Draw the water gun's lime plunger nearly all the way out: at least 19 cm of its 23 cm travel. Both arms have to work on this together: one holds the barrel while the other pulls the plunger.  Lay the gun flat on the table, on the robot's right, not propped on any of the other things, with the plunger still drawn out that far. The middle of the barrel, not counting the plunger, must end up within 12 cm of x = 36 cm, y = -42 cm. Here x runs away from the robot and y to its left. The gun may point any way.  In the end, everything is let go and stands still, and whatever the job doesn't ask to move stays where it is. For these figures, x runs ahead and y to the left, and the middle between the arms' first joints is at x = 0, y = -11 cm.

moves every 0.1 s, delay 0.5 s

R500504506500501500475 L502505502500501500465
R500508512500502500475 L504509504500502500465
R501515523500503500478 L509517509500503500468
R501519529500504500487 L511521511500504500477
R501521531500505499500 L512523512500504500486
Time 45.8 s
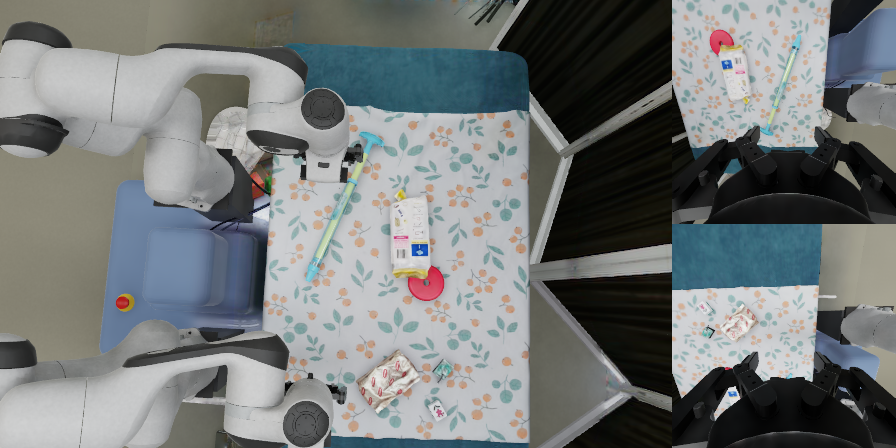C582 R491802204498600501400498506085e374715210 L500798326502600500400502507085e380715334

R501520530500505499500 L511523511500504500495
R501520529500505499500 L512522511500505500500
R501520531500505500500 L512523512500505501500
R502520530500504500500 L512522511500504501500
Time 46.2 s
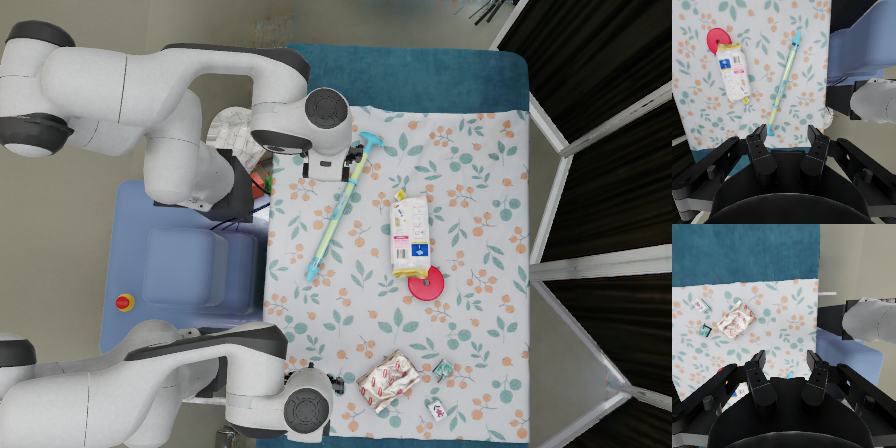C582 R490807211498600501401498510060e375714210 L502804329502600500401502511055e384713334

R501520530500504500500 L512522511500504500500
R502520530500505499500 L512521511500505500500
R501520530500505499500 L511522512500505500500
R501519530500504500500 L511522512500504500500
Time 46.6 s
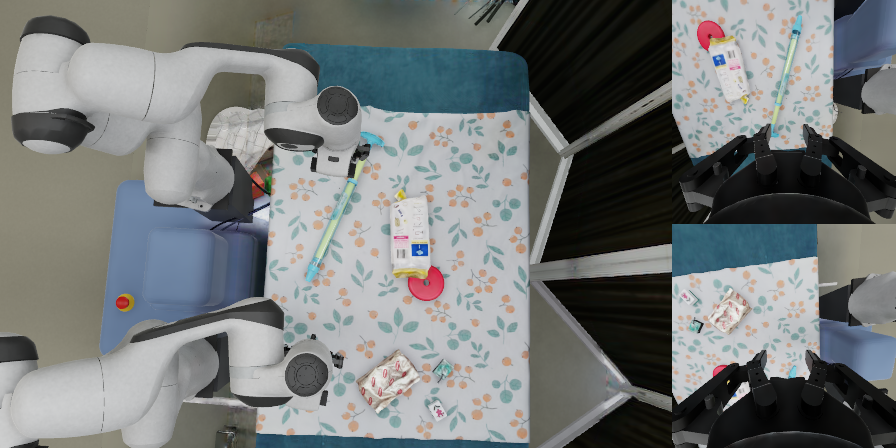C582 R491816225499600500402498518060e380712210 L507814333501600500402501518050e394710334

R501520530500504500500 L512522512500504500500
R502519530500505500500 L512521511500504500500
R501520530500505499500 L512522511500504500500
R501519530500505499500 L512522511500505500500
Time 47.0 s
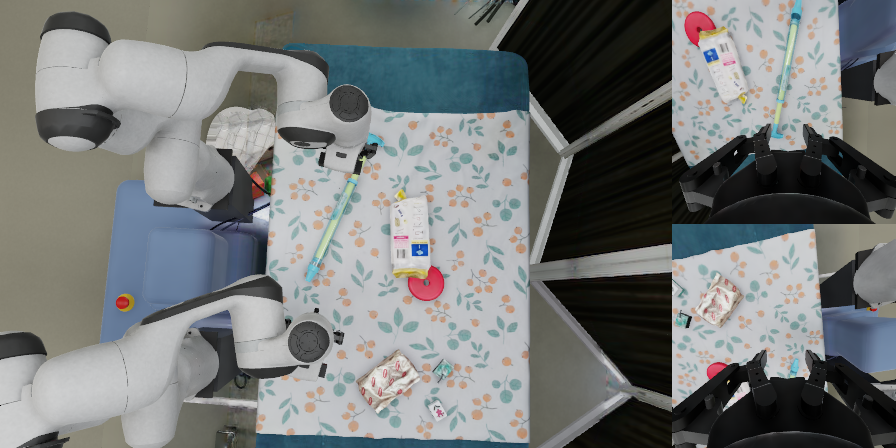C582 R491823236499600500403499524060e386710212 L511822337501600500403501524050e403708335

R501519530500504500500 L511522511500505501500
R501520531500504500500 L512522510500504500500
R502520530500505500500 L512523509500504500500
R502521528500505499500 L511523509500504500500
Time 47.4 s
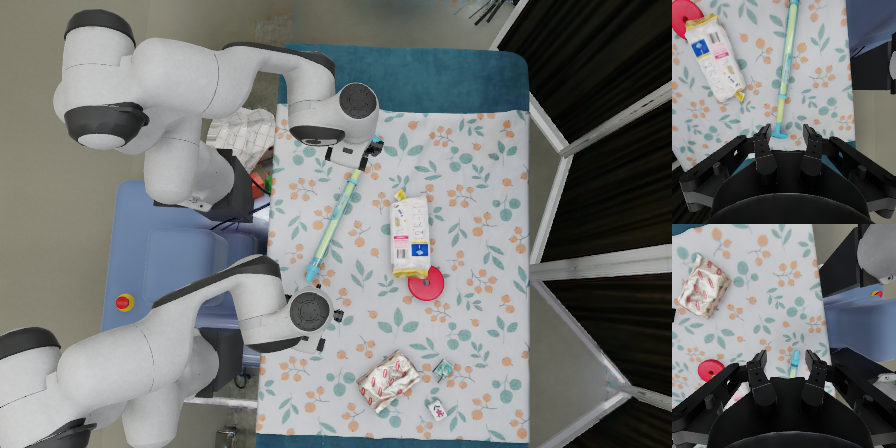C582 R491831248499600500405499530060e395708214 L515831341501600500405501530050e414707335

R502522527500504500500 L510524509500504501500
R503522526500503499500 L511523509500503500500
R502521525499503500500 L509521508500503500500
R502513516 L506514505
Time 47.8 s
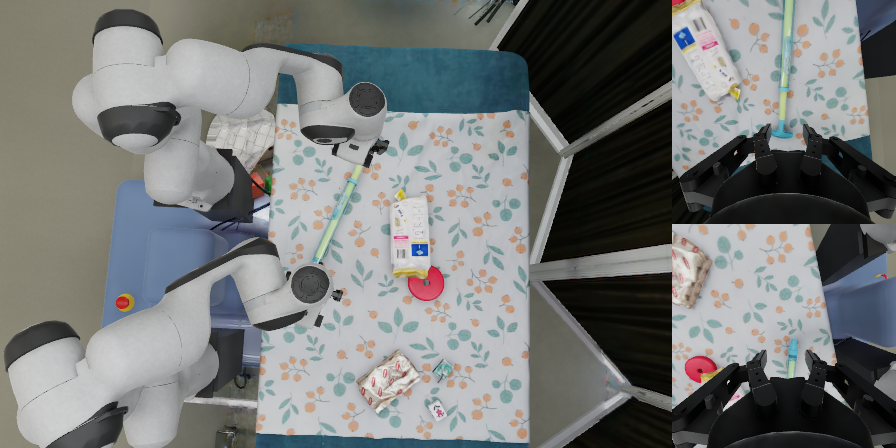C582 R491839260499600500407499536060e407707217 L519840346501600500407500536050e425707335

R502512510 L504511503
R502512507 L504510503
R500515509 L504513503
R501512509 L504511503
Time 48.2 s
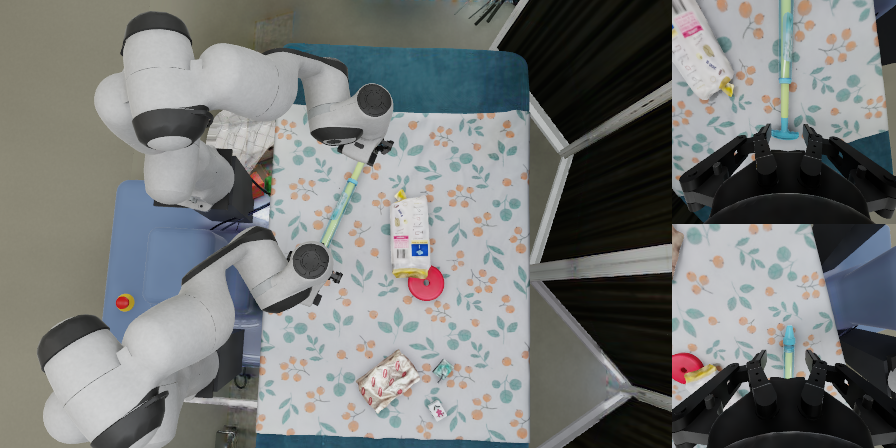C582 R491848271500600500409500541060e419708219 L523850349500600501409500541050e436709335

R502508506 L503508502
R501507505 L502506501
R501507505 L502506501
R501506505 L502506501
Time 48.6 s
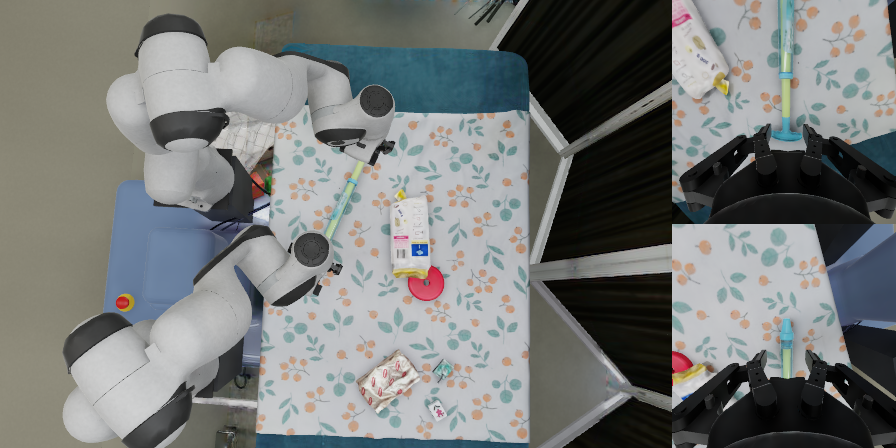C582 R491854275499600500409499541060e428710220 L524855350500600501409499542050e442711335

R502506504 L503506501
R501506504 L502506501
R501504503 L502503501
R501501502
